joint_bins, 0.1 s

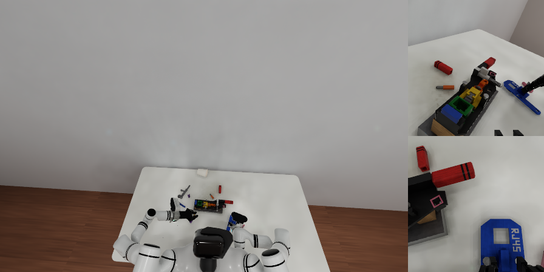R joints 24 101 -160 -110 2 84 108, 253 -174 38, 41 -6 -91, -32 -94 -8, 31. L joints -10 -94 118 67 -116 -55 84, 293 98 97, 21 -78 -59, -87 -43 26, 20. Camera -51 22 1338, 66 3 -75, 4 -100 0

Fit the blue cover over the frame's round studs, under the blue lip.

128 128 128 130 128 126 128 131 128 128 128 128 128 128 128 82
